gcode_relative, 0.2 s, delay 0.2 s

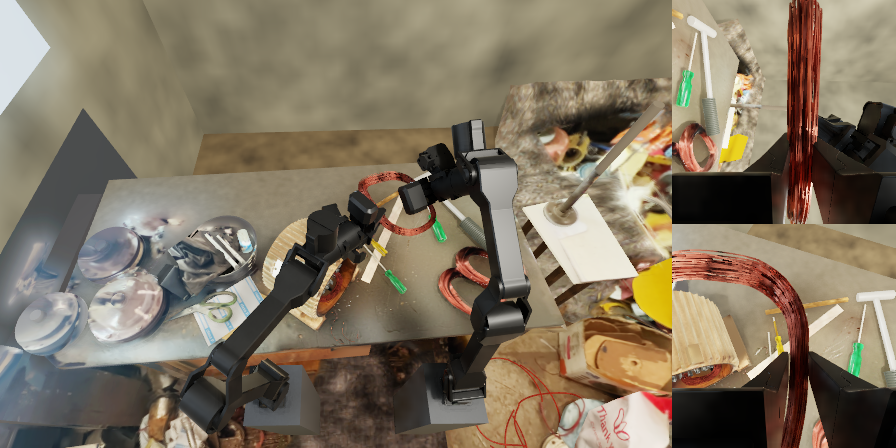R 382 -140 336, 48 34 -81, 47 -88 -10, 10. L 318 -41 340, 65 -74 -15, 11 -11 99, 8. Camera -119 45 990, 54 2 -84, -1 -100 -3

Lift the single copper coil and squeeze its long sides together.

T1 G91 G1 X-4.1 Y6.3 Z0.4 A0.0 B0.0 C0.0 S0.0
T2 G91 G1 X4.9 Y-5.8 Z-1.3 A0.0 B0.0 C0.0 S0.0
